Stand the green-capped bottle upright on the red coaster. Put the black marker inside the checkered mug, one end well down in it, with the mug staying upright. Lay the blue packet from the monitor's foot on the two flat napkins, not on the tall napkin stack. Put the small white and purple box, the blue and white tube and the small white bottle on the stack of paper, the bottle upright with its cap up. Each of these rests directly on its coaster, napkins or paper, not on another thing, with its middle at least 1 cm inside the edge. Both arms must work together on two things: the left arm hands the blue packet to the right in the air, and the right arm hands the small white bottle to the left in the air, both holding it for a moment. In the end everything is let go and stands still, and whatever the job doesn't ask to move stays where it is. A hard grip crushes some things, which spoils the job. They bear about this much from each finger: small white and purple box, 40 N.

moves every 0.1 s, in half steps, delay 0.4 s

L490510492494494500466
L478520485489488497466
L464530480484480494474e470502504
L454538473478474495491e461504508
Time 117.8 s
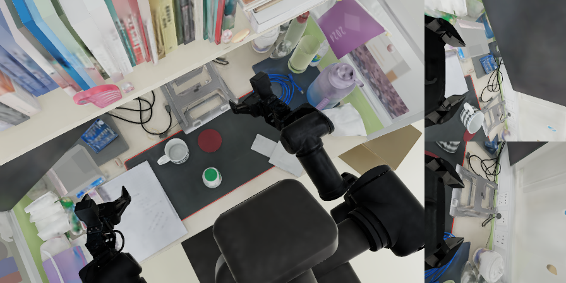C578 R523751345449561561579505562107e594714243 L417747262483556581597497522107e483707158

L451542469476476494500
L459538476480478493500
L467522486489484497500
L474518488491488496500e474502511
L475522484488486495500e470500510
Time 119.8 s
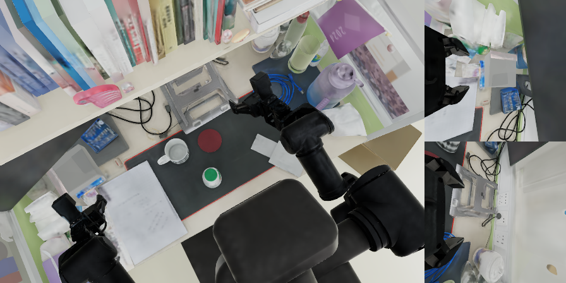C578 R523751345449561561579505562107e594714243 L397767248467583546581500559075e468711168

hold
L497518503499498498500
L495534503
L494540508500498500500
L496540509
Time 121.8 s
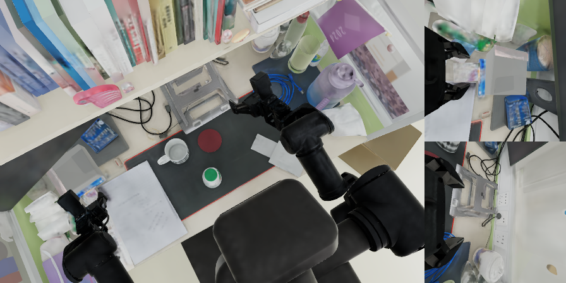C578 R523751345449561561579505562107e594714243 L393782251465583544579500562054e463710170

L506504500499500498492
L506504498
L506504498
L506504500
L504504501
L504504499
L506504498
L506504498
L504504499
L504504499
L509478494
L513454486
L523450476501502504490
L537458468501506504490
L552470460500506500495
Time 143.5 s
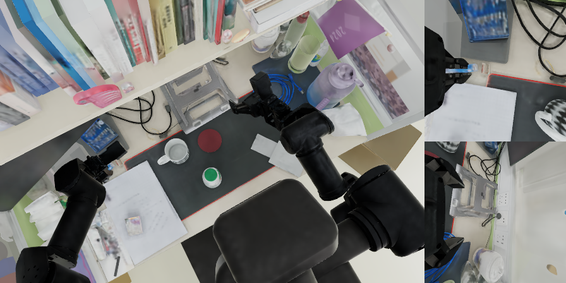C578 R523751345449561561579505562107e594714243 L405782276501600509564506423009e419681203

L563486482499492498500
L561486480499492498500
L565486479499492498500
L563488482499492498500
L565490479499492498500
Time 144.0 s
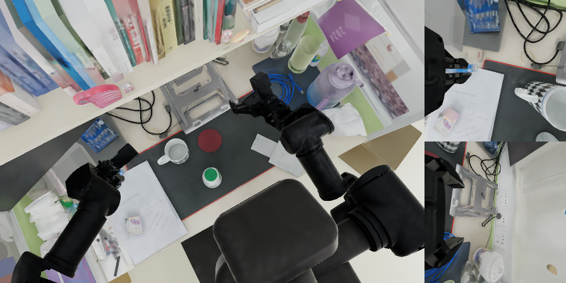C578 R523751345449561561579505562107e594714243 L420772270502600508569504428009e416678196

L565492473499490498500
L563494473499492496500
L557504467499492496500
L553510457499490498500
L551514452499490496500
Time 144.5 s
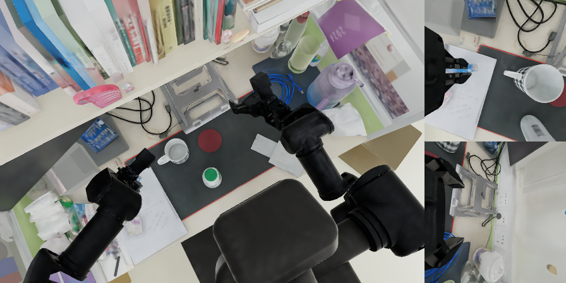C578 R523751345449561561579505562107e594714243 L436770264502600506575503434009e419682194

L539522461499492496500
L526528466499494498500
L520528472
L515522478498496499500
L507512488
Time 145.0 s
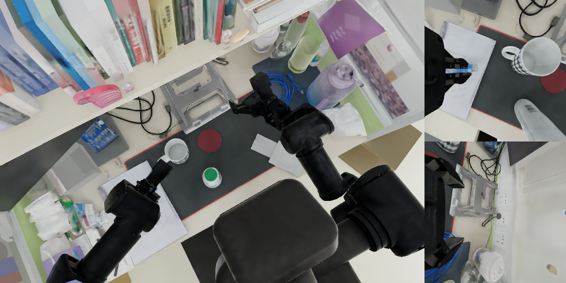C578 R523751345449561561579505562107e594714243 L449772255503600506580501439009e424690189

L501512496
L498516499
L498516499
L498514499
L498514499
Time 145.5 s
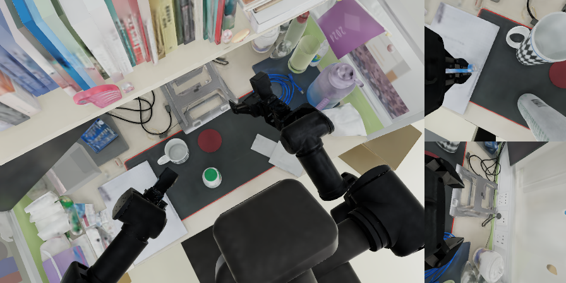C578 R523751345449561561579505562107e594714243 L454777250505600505581499442009e428693184

L496514499
L496512499
L498506501
hold
hold
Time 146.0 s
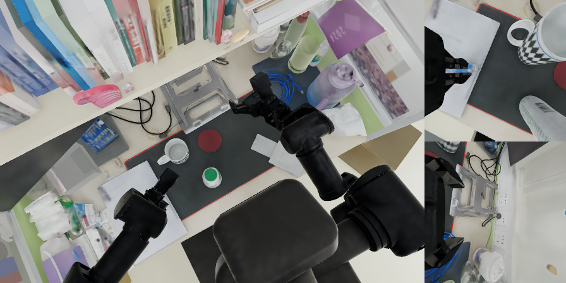C578 R523751345449561561579505562107e594714243 L454781249505600505581499442009e429694184

L496500499
L496500499
L496500499
hold
L498500499500500500534
L498500501500500500534
L498500501500500500525
L498500501500500500509
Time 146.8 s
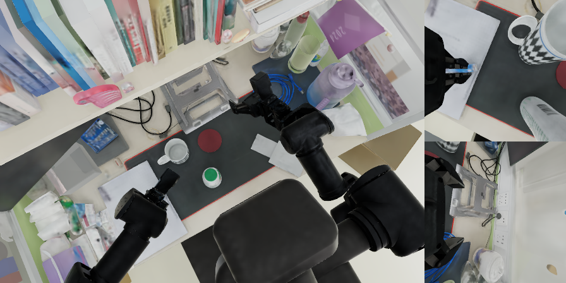C578 R523751345449561561579505562107e594714243 L454782249505600505581499442009e430695184

hold
hold
hold
hold
hold
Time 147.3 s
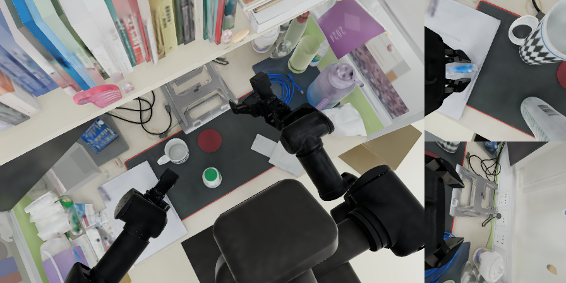C578 R523751345449561561579505562107e594714243 L454782249504600505581499442040e429694184

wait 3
L500474500
L500450500
L478434528512500499540
L459428550522498498540
L444456556527496499540
L450488552527498499536
L449504544523498500525
L467504525512498499513
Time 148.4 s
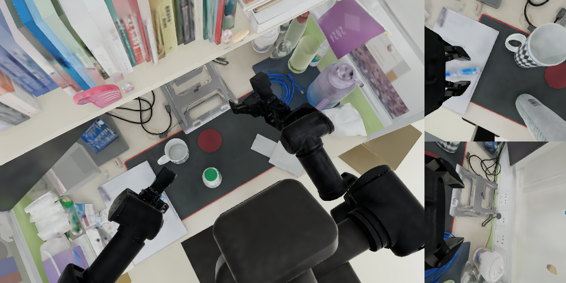C578 R523751345449561561579505562107e594714243 L451772252505599510581501442061e427691183

L464504528512498499500
L458504544520498499500
L446504547523498500500
L466504527513498501500
L464504528513498501500
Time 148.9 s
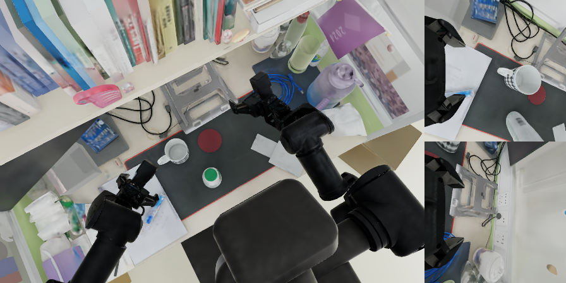C578 R523751345449561561579505562107e594714243 L440769265506595530582512444105e423687178

L458502546523500500500
L447504549525500500500
L468506527512500499500
L468506529513500501500
L468500543518502499500
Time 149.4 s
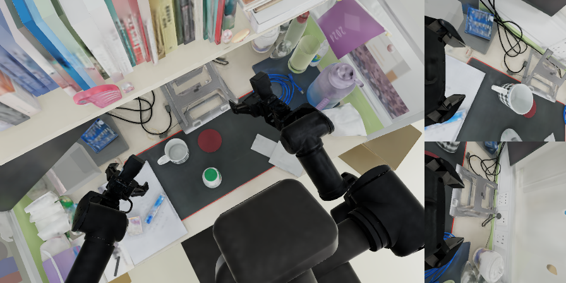C578 R523751345449561561579505562107e594714243 L430769276507589546582521447105e423686176

L462502537516500500500
L469502531515500500500
L477502523510500499500e513516509
L482502519508498500500
L488502518506498500500
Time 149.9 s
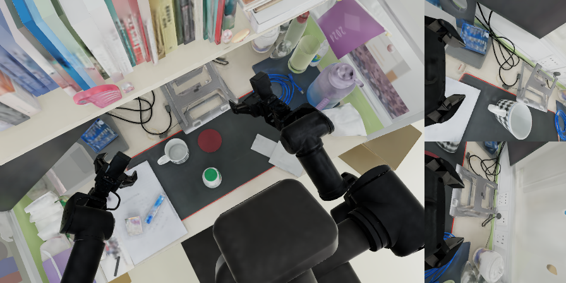C578 R523751345449561561579505562107e594714243 L420770286508580560582529450105e424687178

L491502513506500500500
L491500515
L490502511504500499500
L493498514506500498500
L493500512
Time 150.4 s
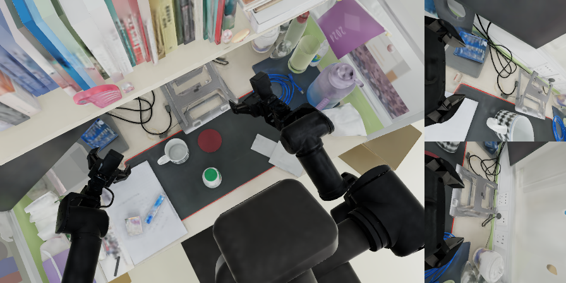C578 R523751345449561561579505562107e594714243 L415770291507575566581534453105e426690180

L494500510504500501500
L498500507
hold
hold
hold
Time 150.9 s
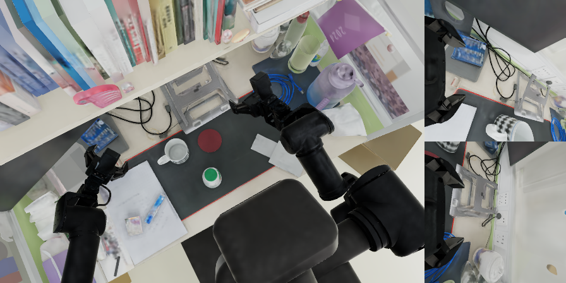C578 R523751345449561561579505562107e594714243 L412770293508572569581535454105e426691181

hold
hold
hold
hold
L489508513501502498500
L480516526
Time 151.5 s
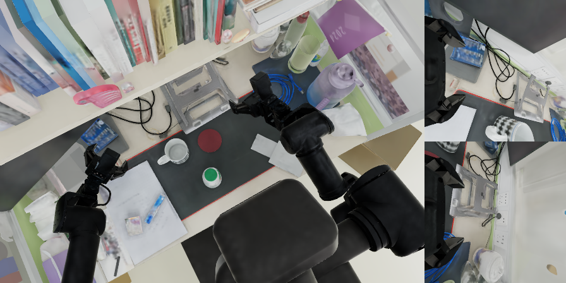C578 R523751345449561561579505562107e594714243 L412770294507572570581536454105e427691183

L472522536503502497500
L472524544503506495500
L467526542501504496500
L466520544504502499500
L468516537
L469514531501502502500
L471510530501502504500
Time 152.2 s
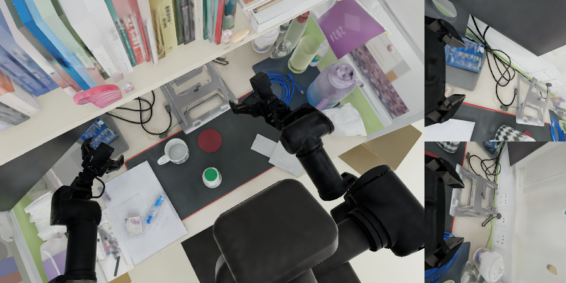C578 R523751345449561561579505562107e594714243 L407775302513570571581534452105e429694194

L474510527501500504500
L484506517501500502479
L491500506500500500479e508492529
L496498501500500500484
L498498501500498500495e497502490
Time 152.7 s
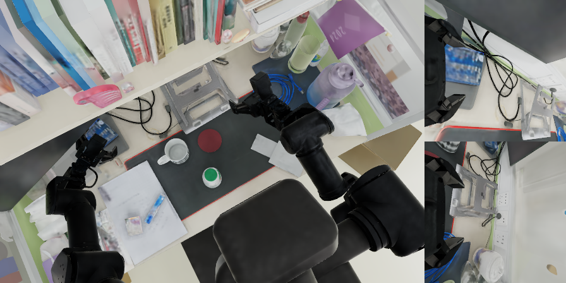C578 R523751345449561561579505562107e594714243 L400779310513568572579537451105e433694212

hold
L497502495
hold
L510502497491500498500
L519504493484498496500
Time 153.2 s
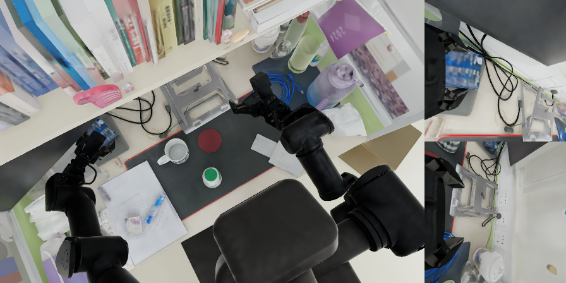C578 R523751345449561561579505562107e594714243 L399779312513568572579537451087e435693220

L528508482477498491500
L531512477472496489500
L524506488482498494500
L520504489486500495500
L516508483482498494500
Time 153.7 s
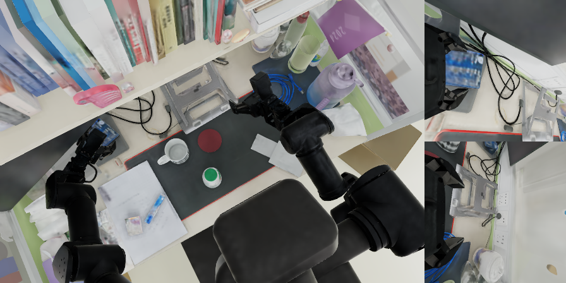C578 R523751345449561561579505562107e594714243 L400780310513574566581531449087e433693215

L515506488484498494500
L514502492488498495500
L511500495491498498500
L514502496491500498500
L513506495491500496500
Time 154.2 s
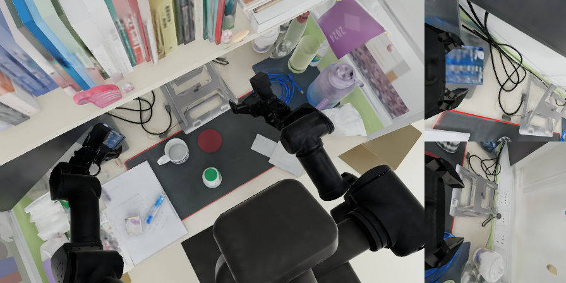C578 R523751345449561561579505562107e594714243 L406783306517583552583516447087e432694212

L513508495491500496500
L511506495493500498500
L507504496496500499460
L505504497498500499460
L505506495498500499460
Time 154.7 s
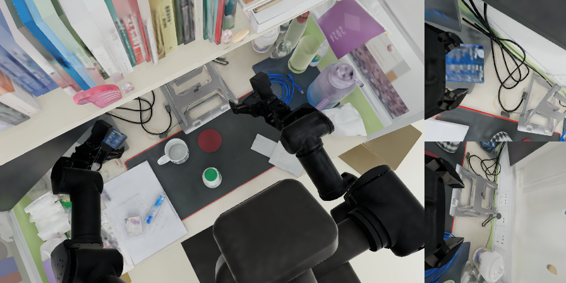C578 R523751345449561561579505562107e594714243 L408783305519587546585509447087e432693213

L505508495498500499460
L505506495498500499460
L505506495498500501460
L505506495
L504506493
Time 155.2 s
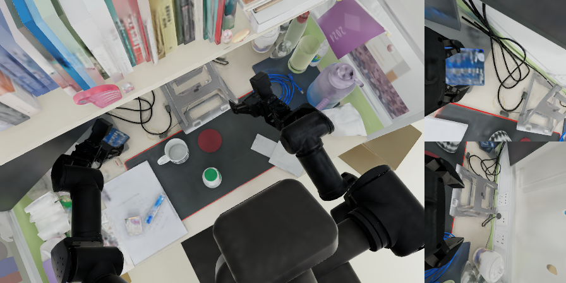C578 R523751345449561561579505562107e594714243 L408783305519588544585508447070e432693214

L502506493
L502506493
L500506494
L500506494
L500506494
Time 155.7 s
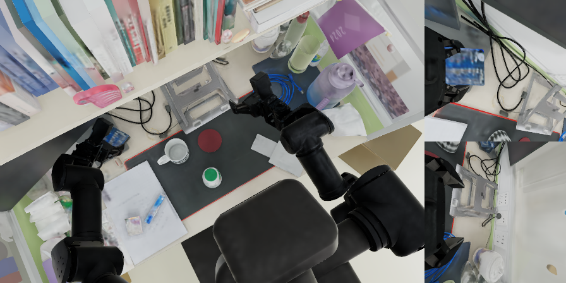C578 R523751345449561561579505562107e594714243 L409783305519588544585507447070e432693214

L500506494
R493496496500492500500 L511482493499502498490
R487494489499484498500 L523460492
R484490488501480498500 L537448492506508498490
R480486487501478498500e546488544 L550448493508514498490
R480486487501476496500e548486550 L554454484505514497490
R485486489503476495500 L558454491507516494490
R480486487501476498500 L559456495507518494490
R479488485501476498500 L560458499507516494490
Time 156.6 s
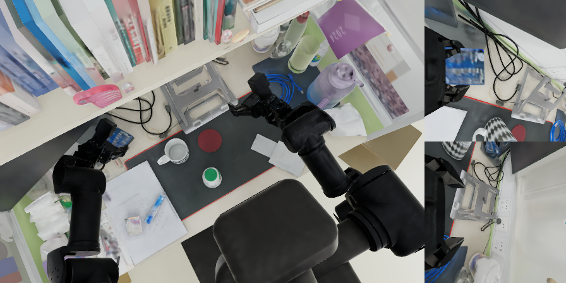C578 R520750342443562554571505570107e598713246 L415776303522587543583507444069e430693207

R488490493501486498500 L533474500503510497490
R488490493499486498500 L534472506503510497490
R480490487499478498500 L547462513505514497490
R480488487501476498500 L560456517507518496490
R488492493501486498500 L534472512503510497490
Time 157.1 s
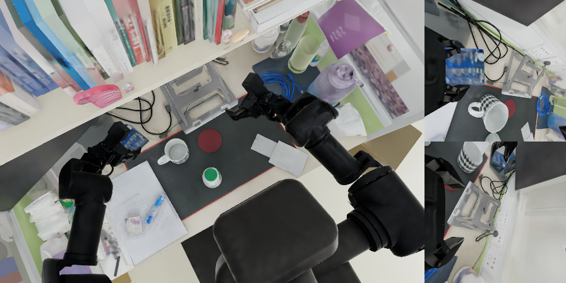C578 R515748338435563542556503583107e606710256 L430767301533584543574506433069e427692199

R488492493501486498500 L535474514503510497490
R482492486501480498500 L552466517505514495490
R482490486501476498500 L568458522507518494490
R490494494501486498500 L539472515505510497490e508508508
R489492497501486498500 L539478517505510497490e513510511
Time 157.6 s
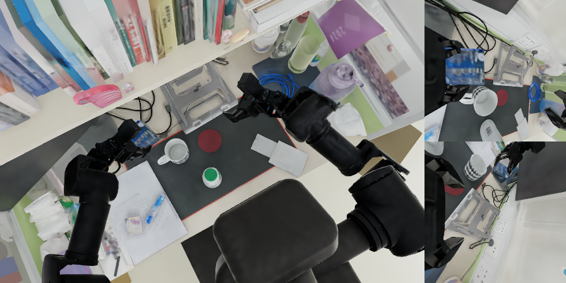C578 R511746335430564531542502591107e609707263 L441760303540582541567505426068e427692199

R482492486499480498500 L556478518505514495490
R480488489501476498500 L571472521504518493490
R488492495501486498500 L541478514503510497490
R488492495501486498500 L541482516505510497490
R484492486501480498500 L556486518505514495490
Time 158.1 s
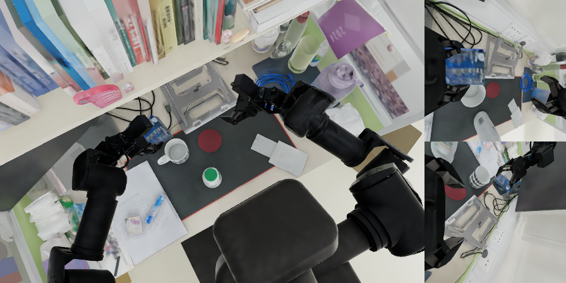C578 R507744331427565519526502597107e610705270 L454755306548579539558505419068e428693202

R482488488503476497500 L572484523504518493490
R478486485503472497500 L563484521505514495490
R475484484503468497500 L554486519505512495490
R483490492503480497500 L532490512503508497490
R482490494503480497500 L510494508
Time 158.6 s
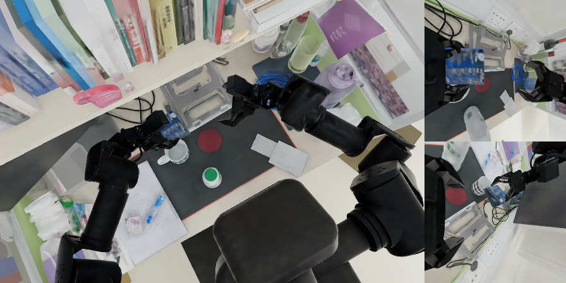C578 R503742327426567506509501600107e610701277 L469751309556575534548504412068e431695207

R477488483501472498500 L499494504
R483488492503480497500 L499494502500500500460
R486490495503484497500 L499494504500500500460
R485492491501482498500 L499494504502500499460
R486492493502484499500
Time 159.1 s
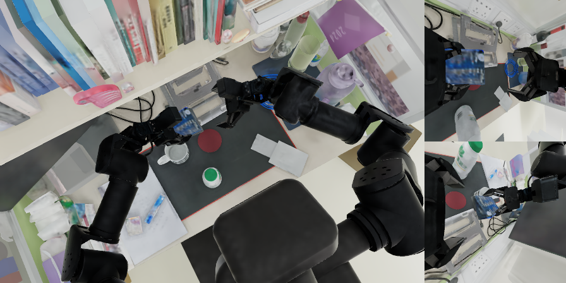C578 R498739322428568489484500599107e608697286 L478750312561573531541504409064e434696211

R489492497502486499500
R493496496501490498500
R491496498502492499500
R490494494502490499500
R490494492501488498500
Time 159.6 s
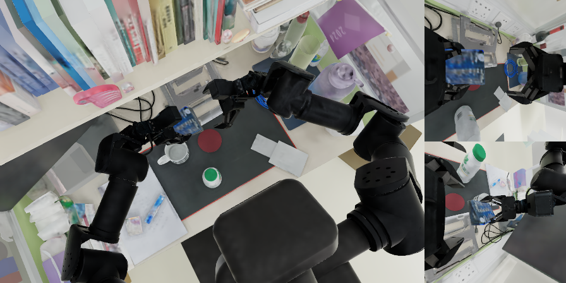C578 R494737319432569478469499595107e605695291 L478749312561573531541505409064e434696211

R491494496502492499500
R494498502
hold
hold
hold
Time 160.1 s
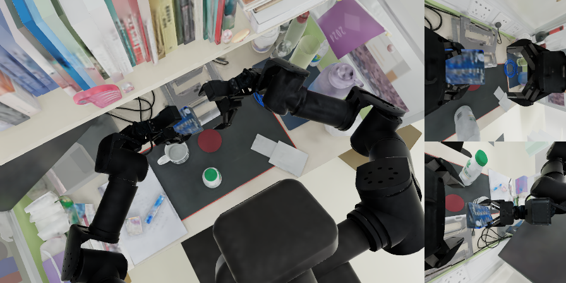C578 R492735318435571473460499592107e603693294 L478749312561573531541505409064e434696211

hold
R489516497
R477530491498498501500
R472538487
R473536491
R477530491498498501500
R482522492
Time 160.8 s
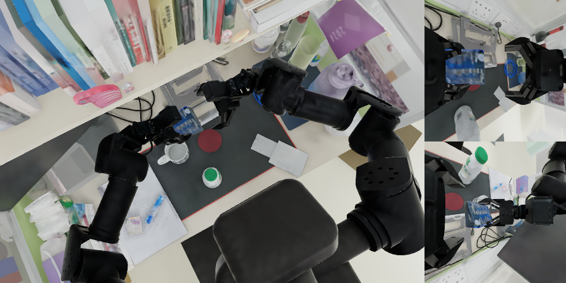C578 R490737317435571473459498591107e601694294 L478749312561573531541505409063e434696211

R489514497
R491510496
R491512498
R491512496
R491512496
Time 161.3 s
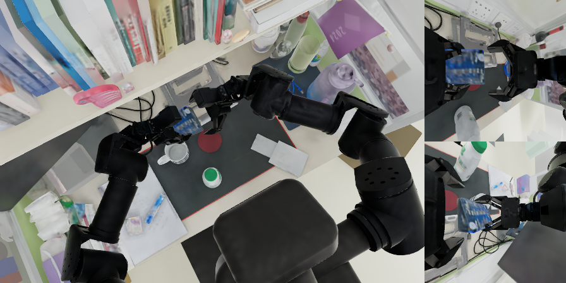C578 R485745315435570470458499591107e595697293 L478749312561573531541505409063e434696211

R491510496500498500500
R491510496
R494508500
R496504499500500500460
R498500501500500500460
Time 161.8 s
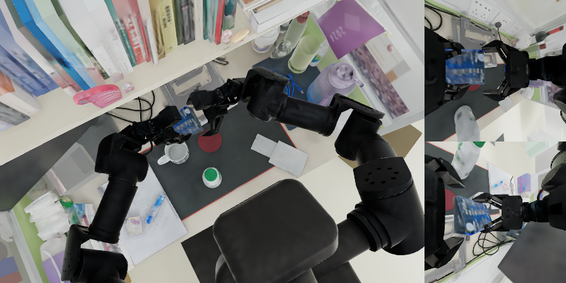C578 R483748314435570470458499591107e593698293 L478749312561573531541505409063e434696211

R500500500500500500460
R500500500500500500460
R501500502500500500460 L503500497
R501500502500500500460 L503500497
R501500502500500500460 L504500499
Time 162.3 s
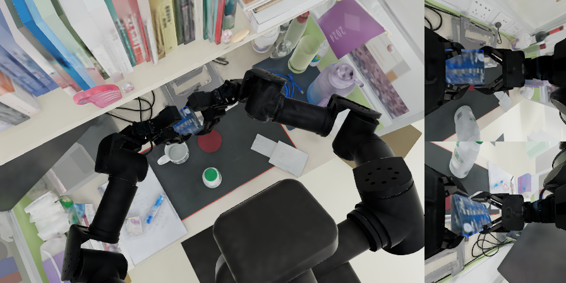C578 R481749314435570470457499590074e592698292 L477749312561573532541505409063e434696211

hold
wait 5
L502500499500500500540
L502500499500500500540
L502500499500500500539
L498504501501500502521
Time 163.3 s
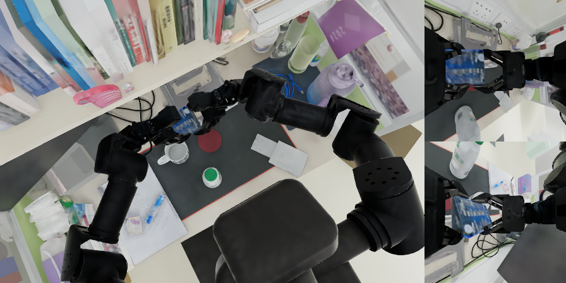C578 R482749314435570469457500590070e592698292 L477749312561573532542505409062e434696211

L498502501501500502508
hold
hold
hold
hold
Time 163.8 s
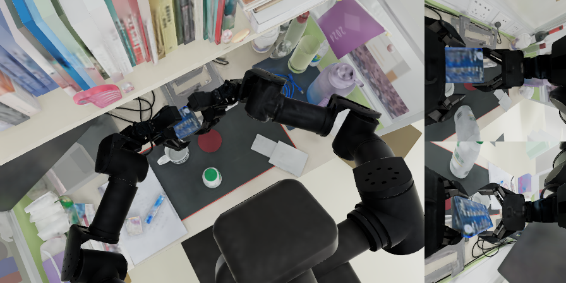C578 R482749314435570470457499590070e592698292 L478749312561573531541505409105e434696211

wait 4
R525500508 L488486493
R548502517500502500490 L476472486
R567512510498512501490 L461470477501498496465
R572516492499516502490 L457476470504494491465
R578520482497516503490 L454482465503494489473
R550516485496510501490 L471490476500496494490
R549518481499514502490 L475502475502494491500
R556516475500520506490 L474508465506492484500
